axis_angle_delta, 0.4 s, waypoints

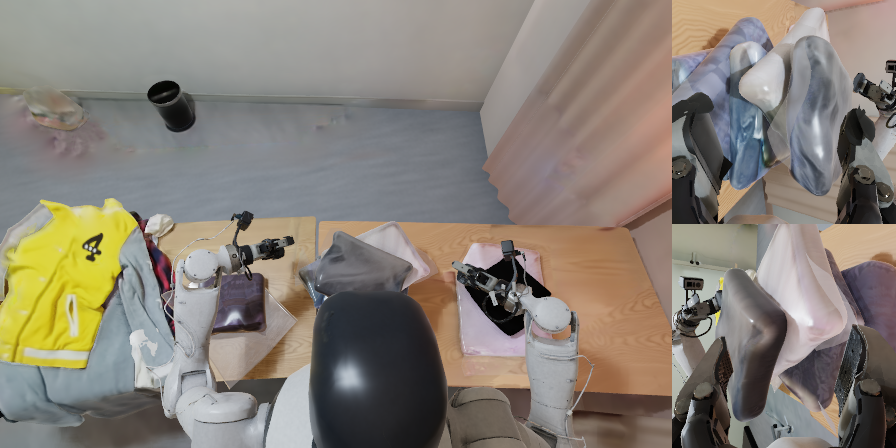R 374 -304 313, 63 69 -35, 3 -48 -88, 74. L 456 183 302, 41 -83 -37, -10 -45 89, 76. Camera 77 26 1247, 42 1 -91, -1 -100 -1

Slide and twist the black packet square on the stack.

right position: -3.0 6.0 -2.0; rotation: 0.29 0.87 0.40 8.8; gripper: 3.8
left position: -0.5 -4.0 -1.5; rotation: 0.00 0.69 -0.72 9.4; gripper: 3.7
